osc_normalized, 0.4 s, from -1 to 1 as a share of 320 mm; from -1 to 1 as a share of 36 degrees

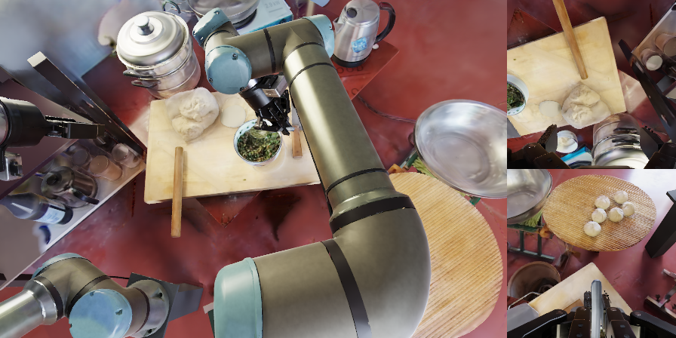R 535 -24 225, -18 -51 -84, -94 33 1, 12. L 370 370 410, 47 1 -88, 0 100 2, 87. Camera 181 -90 852, 34 19 -92, 22 -97 -12

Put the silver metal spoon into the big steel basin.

[0.001, 0.000, 0.075, 0.000, 0.000, 0.000, 1.00, 0.000, 0.000, 0.000, 0.000, 0.000, 0.000, -1.00]
